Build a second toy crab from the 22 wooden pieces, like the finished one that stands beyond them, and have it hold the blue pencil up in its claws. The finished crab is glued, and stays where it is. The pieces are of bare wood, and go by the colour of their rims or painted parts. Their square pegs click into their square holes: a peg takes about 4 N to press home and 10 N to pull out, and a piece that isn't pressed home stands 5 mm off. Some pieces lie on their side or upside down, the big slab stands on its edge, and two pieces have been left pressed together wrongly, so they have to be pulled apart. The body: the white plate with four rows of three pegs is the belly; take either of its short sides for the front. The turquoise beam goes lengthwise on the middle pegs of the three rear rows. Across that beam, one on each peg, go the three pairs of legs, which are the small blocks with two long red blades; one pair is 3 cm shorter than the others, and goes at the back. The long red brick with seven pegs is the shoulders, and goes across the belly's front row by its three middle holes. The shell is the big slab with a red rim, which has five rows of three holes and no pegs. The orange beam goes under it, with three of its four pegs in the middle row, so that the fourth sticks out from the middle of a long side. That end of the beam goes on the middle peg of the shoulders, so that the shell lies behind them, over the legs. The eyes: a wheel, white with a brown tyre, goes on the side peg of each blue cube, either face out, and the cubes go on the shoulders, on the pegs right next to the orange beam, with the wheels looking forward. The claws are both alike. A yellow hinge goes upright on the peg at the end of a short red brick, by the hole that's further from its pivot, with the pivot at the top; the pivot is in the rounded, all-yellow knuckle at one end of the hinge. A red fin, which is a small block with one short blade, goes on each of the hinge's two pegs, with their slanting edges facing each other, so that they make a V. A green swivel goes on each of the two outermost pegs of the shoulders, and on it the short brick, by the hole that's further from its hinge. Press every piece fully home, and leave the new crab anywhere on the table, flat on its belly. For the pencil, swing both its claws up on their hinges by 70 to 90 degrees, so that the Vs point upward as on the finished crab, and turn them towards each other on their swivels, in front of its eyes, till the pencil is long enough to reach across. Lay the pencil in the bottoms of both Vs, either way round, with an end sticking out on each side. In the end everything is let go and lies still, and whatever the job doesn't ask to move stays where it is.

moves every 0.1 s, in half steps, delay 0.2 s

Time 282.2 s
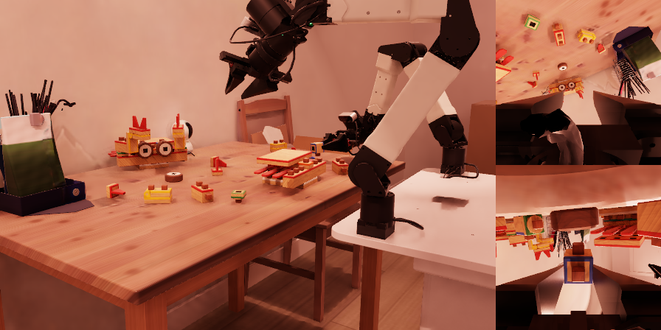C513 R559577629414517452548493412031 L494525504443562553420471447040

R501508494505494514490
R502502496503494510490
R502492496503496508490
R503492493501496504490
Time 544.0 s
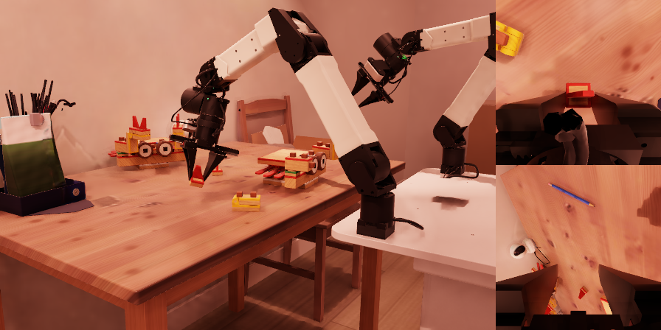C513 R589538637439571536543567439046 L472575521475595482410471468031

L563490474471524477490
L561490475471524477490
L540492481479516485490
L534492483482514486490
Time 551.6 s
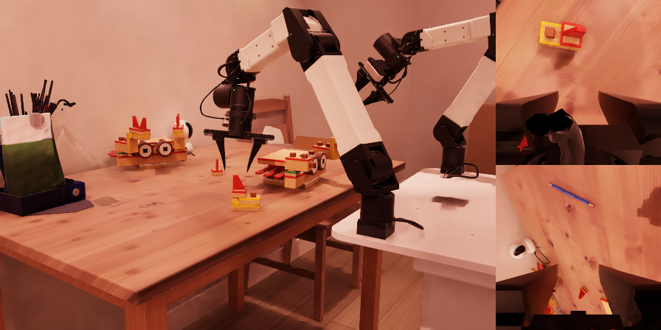C513 R589538637439571536543567439046 L493572533489598486401488492053

L479494567544488510500
L478494568546490509500
L478492568545490507500
L479490570545492507500
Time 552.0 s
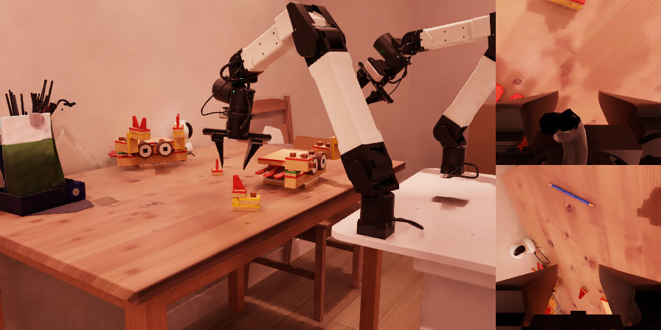C513 R589538637439571536543567439046 L491573544484598510403486482053

L479490570546494509500
L477488571547494508500
L476486572547496508500
L477484574547496508500
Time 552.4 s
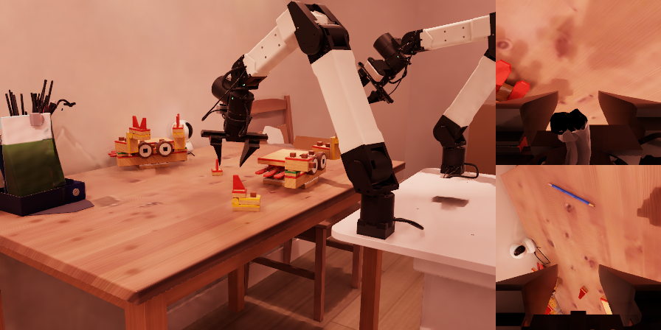C513 R589538637439571536543567439046 L489574555481592534404489474053

L478484572547498508500
L477484574547500508500
L478488572547502508500
L477486571547504508500
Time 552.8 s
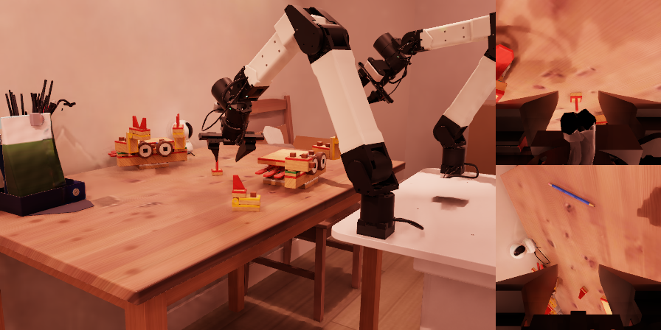C513 R589538637439571536543567439046 L485574569477576560405494471053

L477482571547506508500
L477482571547506508500
L479482570545508507500
L480484568545510507500
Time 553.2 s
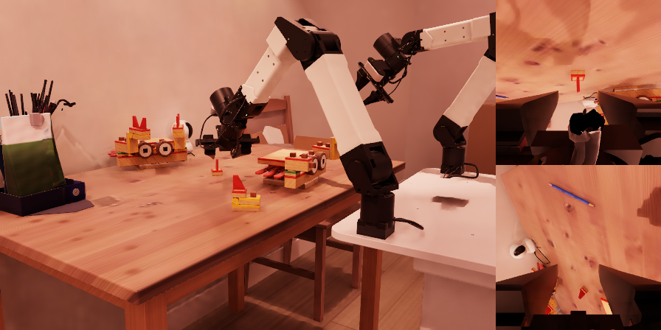C513 R589538637439571536543567439046 L482574580477559577404499473053

L484502556537510507500
L488516541527506507500
L490522527518504504500
L493516517512502503500
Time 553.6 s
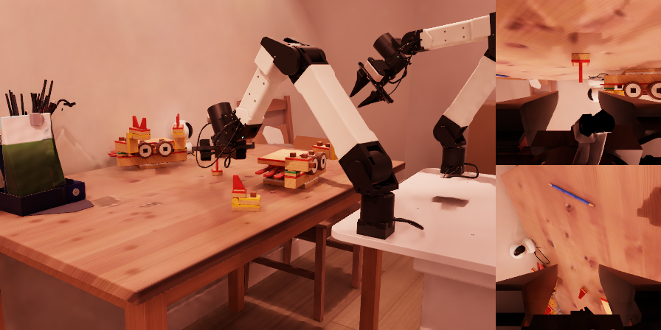C513 R589538637439571536543567439046 L480578592481538590402501479053

L495514511510500503500
L496514505507500503500
L495510504
L496508505
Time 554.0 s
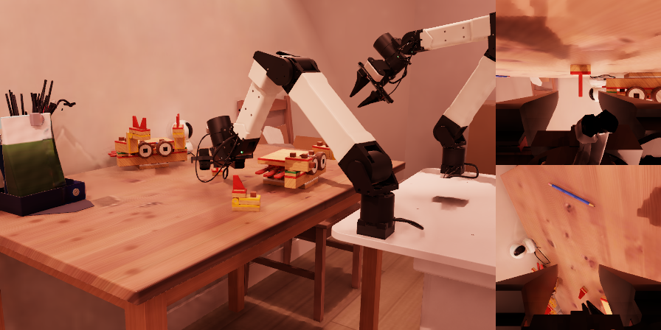C513 R589538637439571536543567439046 L479583593482534592402501480053

L496510505
L495510504
L497508502
L495502504
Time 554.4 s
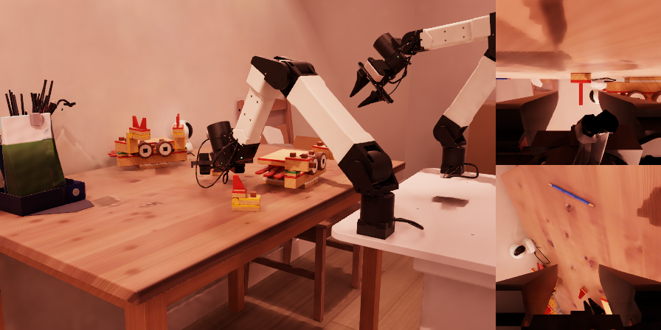C513 R589538637439571536543567439046 L479585594482534592402501480053

L495498504
L497496502
L497494502
L497496502
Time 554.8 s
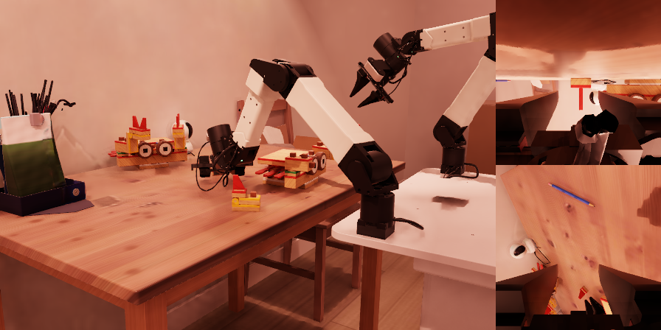C513 R589538637439571536543567439046 L479587594482534592402501480053

hold
hold
hold
hold
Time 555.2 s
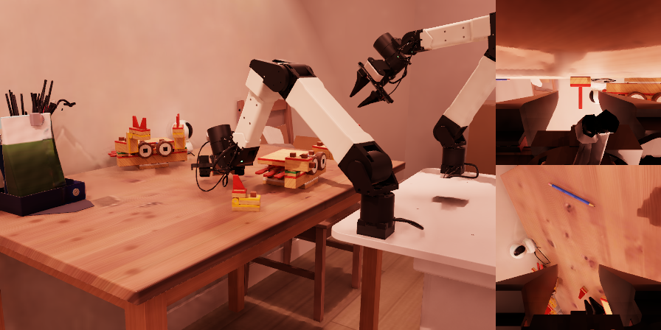C513 R589538637439571536543567439046 L479586594482533593402501480054

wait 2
L494510522
L489518543
L490524541
L499522536
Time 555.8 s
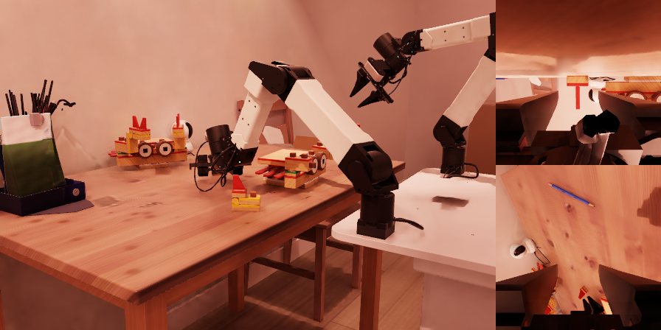C513 R589538637439571536543567439046 L477587596481531593402501480053

L499514523
L498510514
L497506507
L500506503
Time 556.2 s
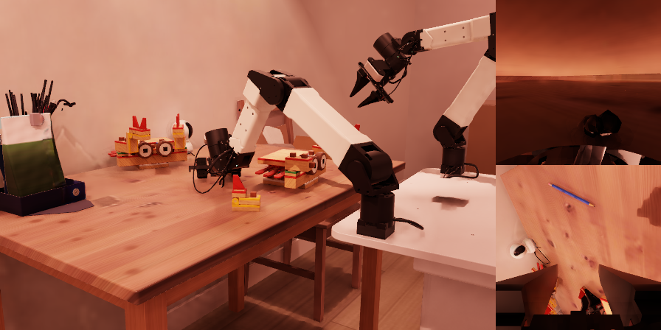C513 R589538637439571536543567439046 L476590603482532593402501480053

L501504502497498500465
L503504500497498500465
L502504499499498498479
L502504499499498498489
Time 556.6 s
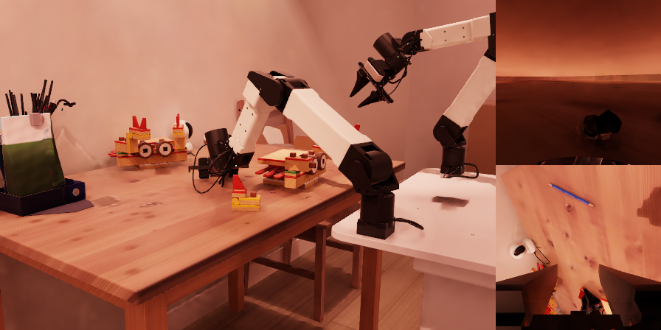C513 R589538637439571536543567439046 L476590603481532593402501480031

L500502500500500500489
L502502499500500500489
L502470499
L502438496
L508410474496490495490
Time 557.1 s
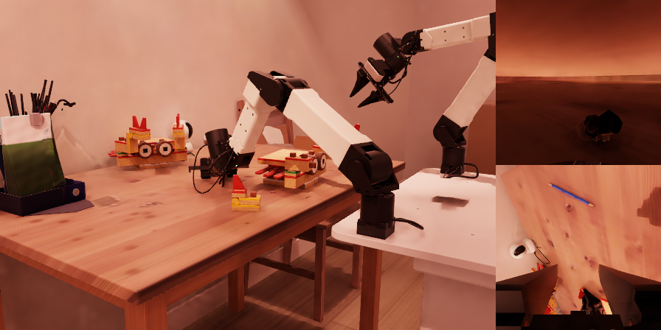C513 R589538637439571536543567439046 L476590603481533593402501479031

L513398453494478492490
L518416433492468489490
L520434422491464487490
L518454423491464487490
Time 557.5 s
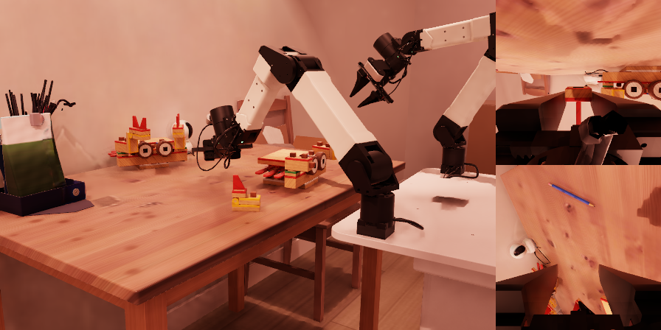C513 R589538637439571536543567439046 L479574596474537589405504470031

L516460429493466490490
L512470445495472494490
L512472442495472494490
L515472435495470494490
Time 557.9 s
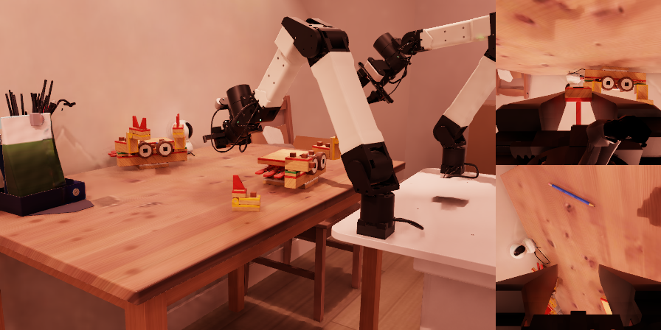C513 R589538637439571536543567439046 L483565582458545579413508450031

L512474442498474497490
L512478442497472500490
L515480432496468498490
L512480442499472498490
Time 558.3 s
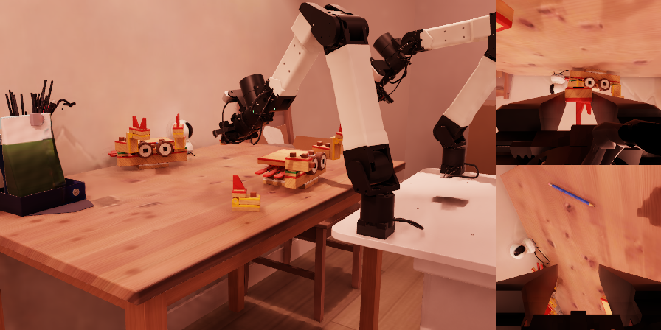C513 R589538637439571536543567439046 L487561571447549569424508436031

L511484440500472500490
L517488431498468501490
L514488438500472503490
L511490437501470504490
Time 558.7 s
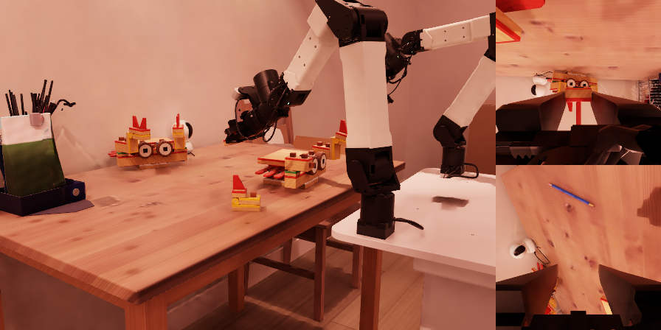C513 R589538637439571536543567439046 L491559557435552555438506421031

L515496432501468504490
L514494438501470504490
L513498436500472507490
L516504429501470509490
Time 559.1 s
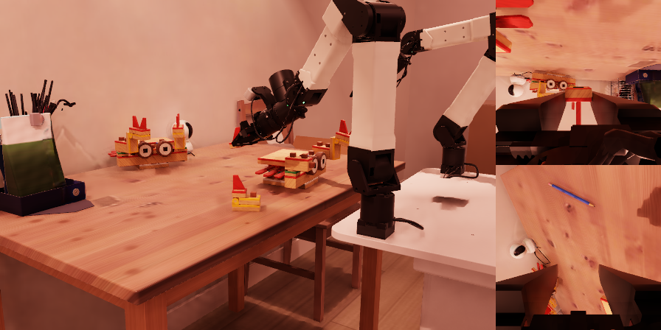C513 R589538637439571536543567439046 L494559547426551543451504413031

L514504433503472510490
L513506436504472512490
L514508433505470514490
L514510433506472515490
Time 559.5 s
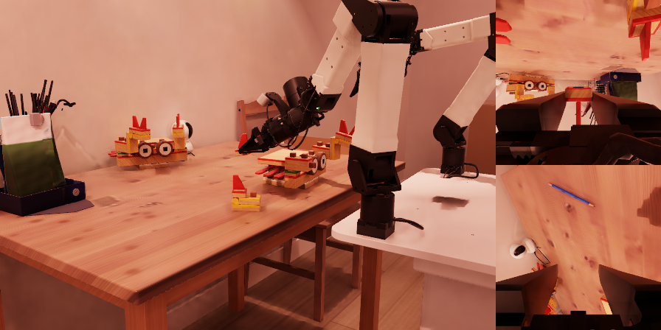C513 R589538637439571536543567439046 L498562534417548529466500406031

L513516439507474517490
L511520447509476516490
L507518455508480514490
L506512464508482511490
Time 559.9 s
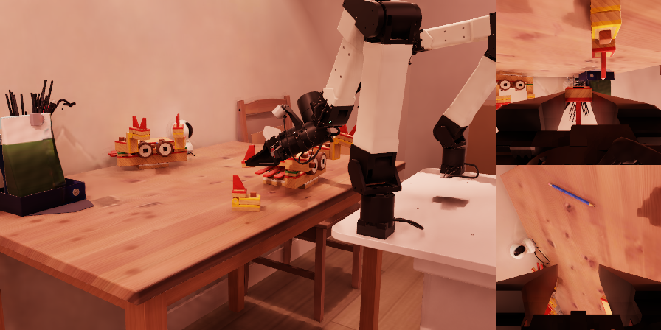C513 R589538637439571536543567439046 L502567522410541516482498402031

L502502479506488508490
L501506487505492506490
L500512490504496505490
L500512490505496504490
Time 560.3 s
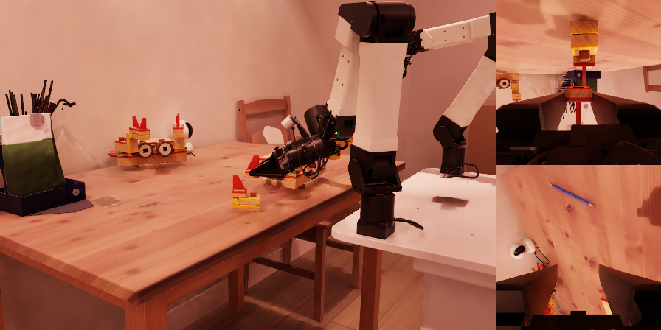C513 R589538637439571536543567439046 L503571516407535509490499400031

L498506494505496504490
L498506494504496505490
L500506493502496503490
L501506494502496503490
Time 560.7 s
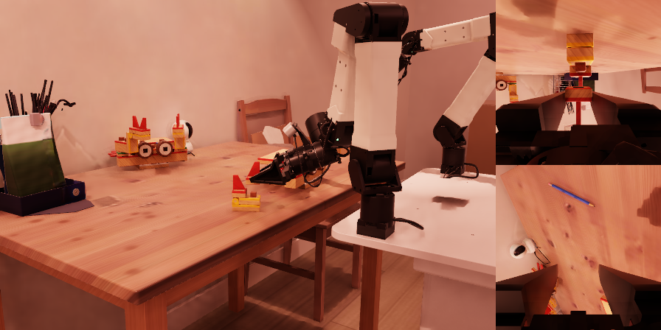C513 R589538637439571536543567439046 L503575515407535508491500400031

L500506493504496505490
L499502496504496505490
L496494498
L497492500
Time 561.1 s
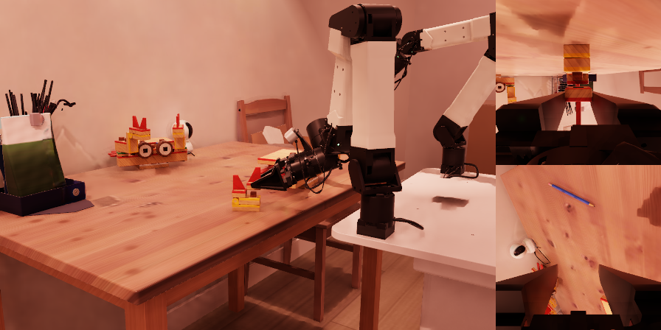C513 R589538637439571536543567439046 L504577514406534507493500400031

L497492500
L498494497
L498494497
L498494497
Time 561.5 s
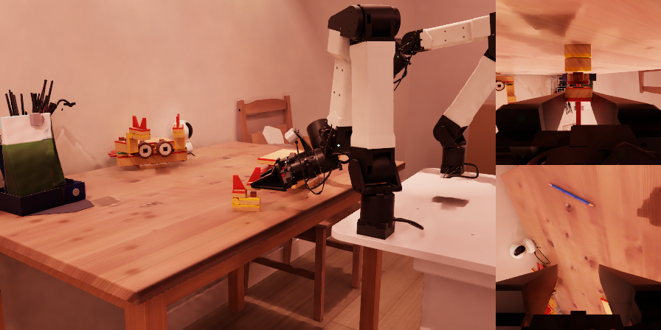C513 R589538637439571536543567439046 L504577514406533507493500400031

hold
hold
hold
hold
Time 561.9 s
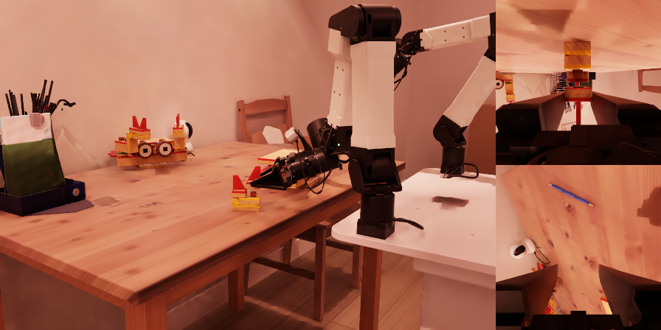C513 R589538637439571536543567439046 L503576514406532507493501400031

L501504502502502499490
L502510503
L501510504
L498510504
L498508504
L499508506
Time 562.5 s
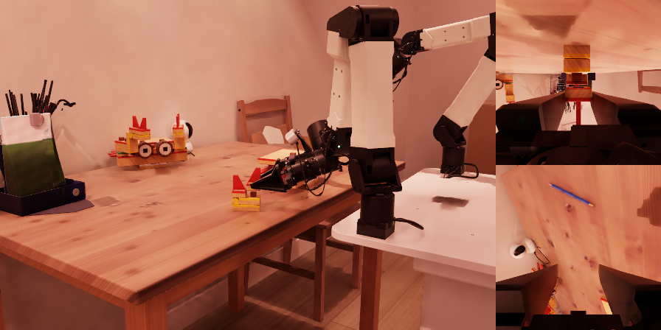C513 R589538637439571536543567439046 L503578514406532507493502400031

L501506504
L501506504
L501508504
L502508503
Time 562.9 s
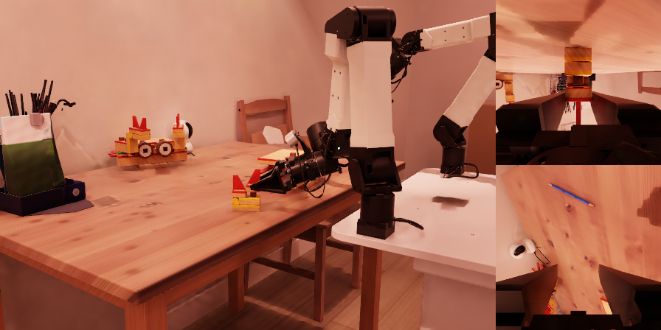C513 R589538637439571536543567439046 L503578514406532507494502400031

L502508503
L501510502
L500512503
L501512504
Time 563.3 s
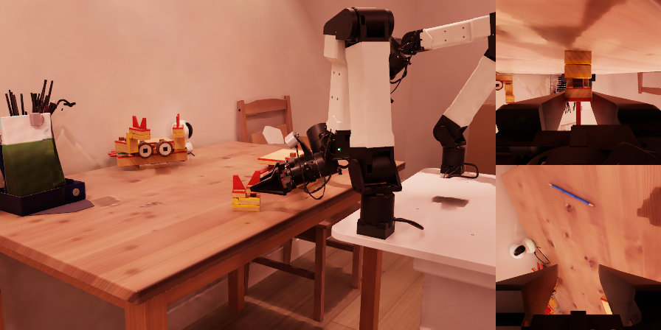C513 R589538637439571536543567439046 L503579514406532507494502400031

L504514502496504495490
L506516501495506494490
L506518501495506494490
L507516503495506494490
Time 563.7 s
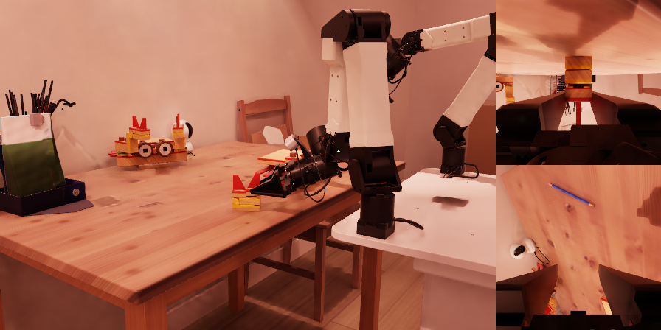C513 R589538637439571536543567439046 L503581514406532507493502400031

L506516501495506494490
L506514501494506495490
L506514501494506495490
L506514501493506493490
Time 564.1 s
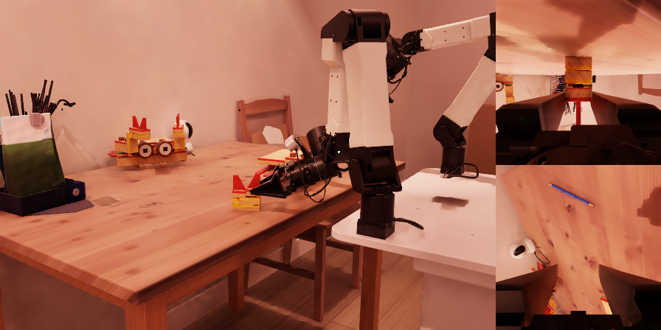C513 R589538637439571536543567439046 L503581514406532507493502400031

L506516501494506492490
L504514502495504494490
L504512502496504495490
L503508500
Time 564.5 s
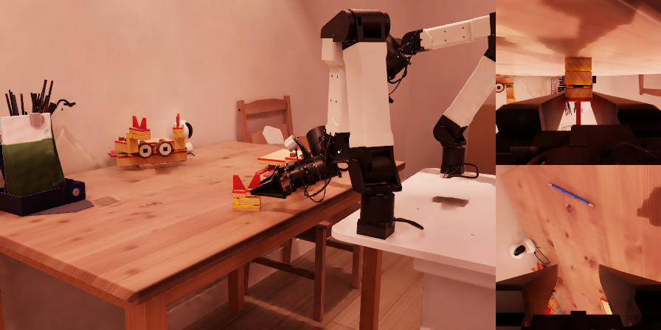C513 R589538637439571536543567439046 L503581514406533507493502400031

L503504500
L501504502
hold
hold
L503504500
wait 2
L500506500
L500508500
L501508502
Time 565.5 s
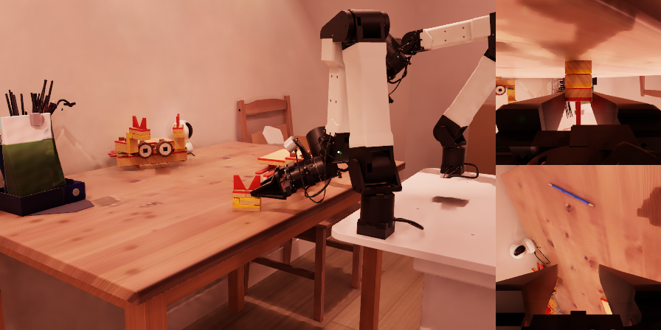C513 R589538637439571536543567439046 L503582514406534508492501400031

L502506503
L501500504503502500490
L498494504504500502490
L499494506504498502516
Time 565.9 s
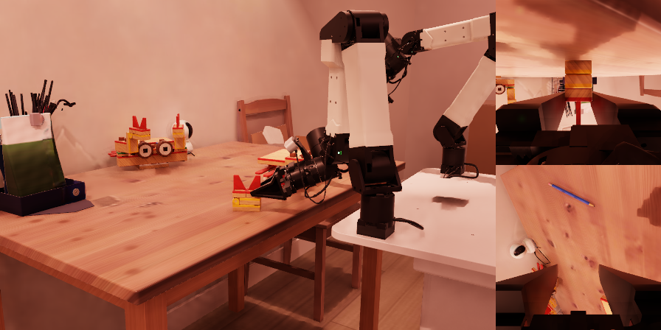C513 R589538637439571536543567439046 L503582514406533508492501400031

L498496504504498502516
L496490501505496504510
L490474500510492510500
L490474500511492512500
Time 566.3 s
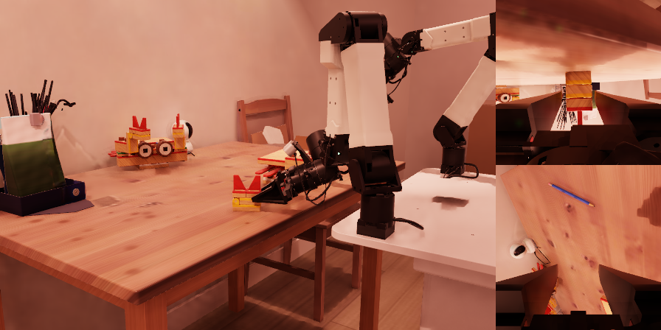C513 R589538637439571536543567439046 L505585514408538510489497401045

L490472500511490512500
L490478497508492511500
L520474493505494506500
L551468492
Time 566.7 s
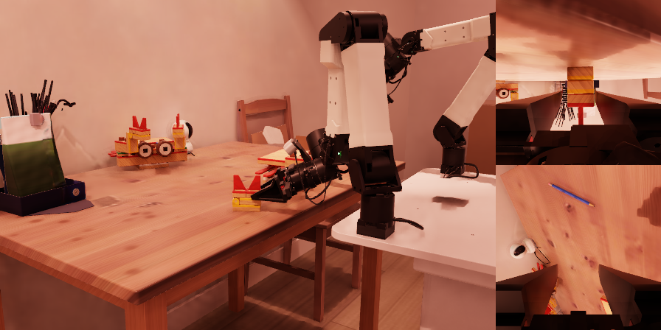C513 R589538637439571536543567439046 L504583514407535509490501400045

L545478490
L518486484486496488500
L506482491478498476500
L501484494474500467500
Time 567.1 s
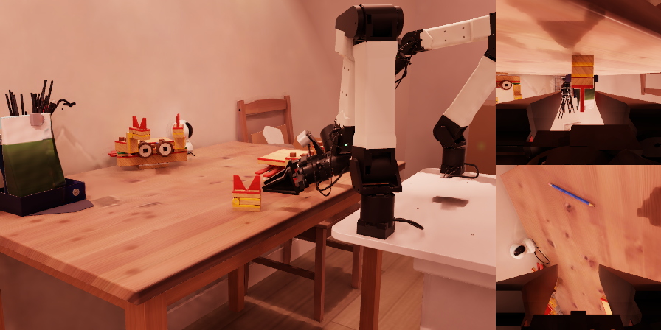C513 R589538637439571536543567439046 L511578514407535508492501400045

L497494490471502464500
L494496492475502462509
L495496494476502460508
L496496495478502459500
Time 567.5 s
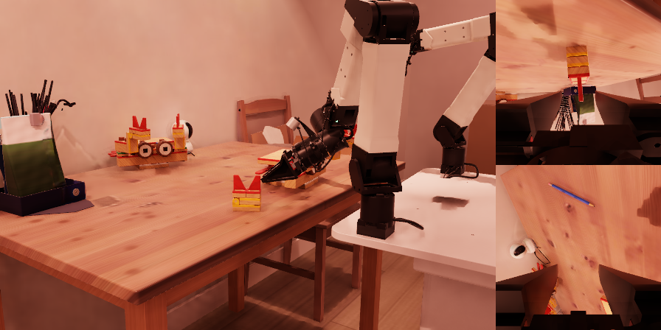C513 R589538637439571536543567439046 L510574514416555501492489401049

L496496495480502458500
L495498496482500458500
L498498497484500457500
L498500497488500457500
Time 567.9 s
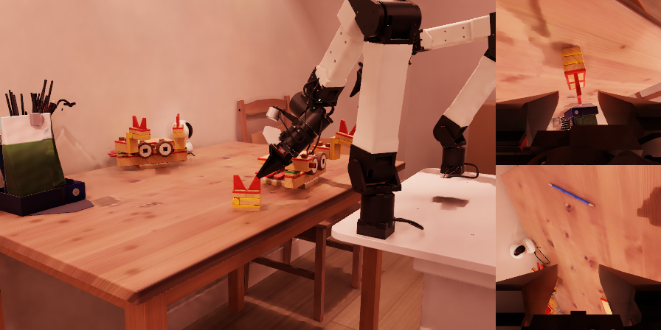C513 R589538637439571536543567439046 L508572513431572494489482402053

L498500497491500457500
L498500497494498457500
L499500498496498456500
L499502498500496456500
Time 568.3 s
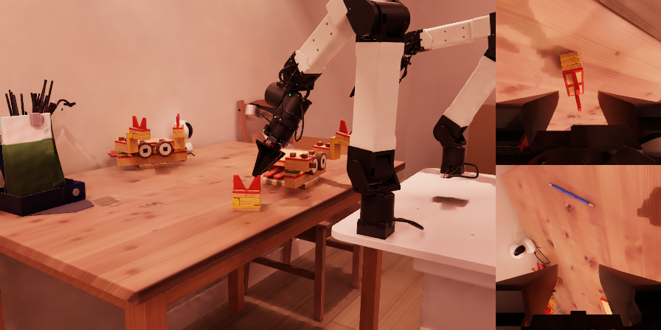C513 R589538637439571536543567439046 L507571513456589488486480403053

L500504500502496454500
L498504501506494456500
L500506500507494458500
L501506502510494459500
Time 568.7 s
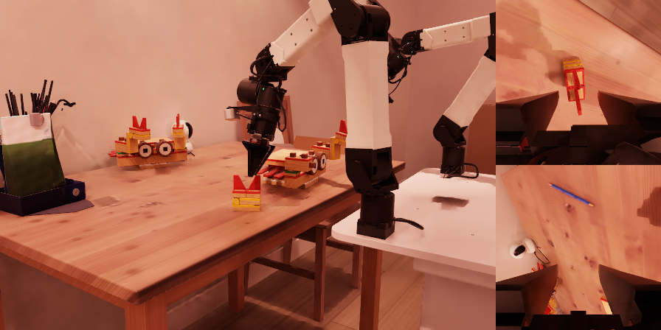C513 R589538637439571536543567439046 L505571514482598488487485402053

L502508503511492457500
L504512502509494469500
L506514501506496478500
L504514502505498484500
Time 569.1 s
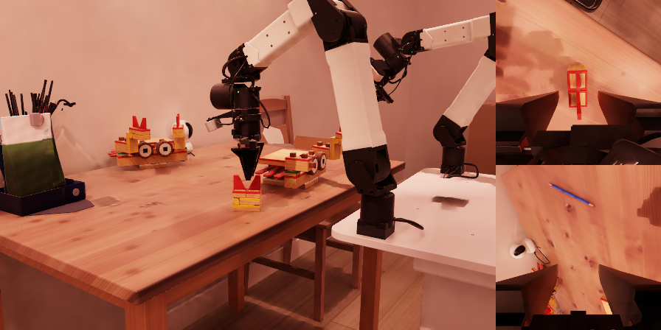C513 R589538637439571536543567439046 L504572514504600493491493401053

L502514503507498485500
L501508502503498490500
L502502503
hold
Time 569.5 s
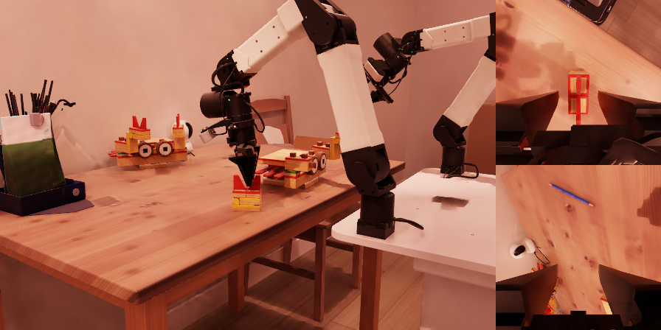C513 R589538637439571536543567439046 L504574514515599497494498400053

hold
hold
L506524501
L510546500
L510550500
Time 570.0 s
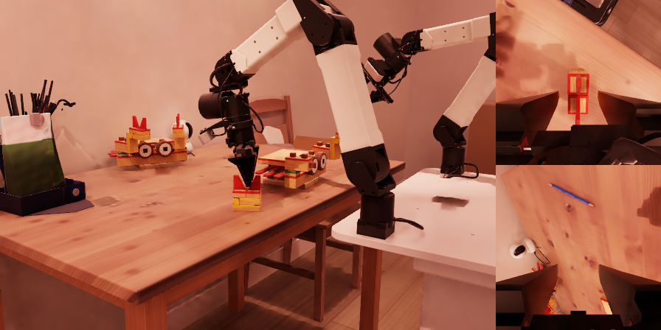C513 R589538637439571536543567439046 L504575514515599497494498400053

L505540504
L501526504
L501518504
L501510504
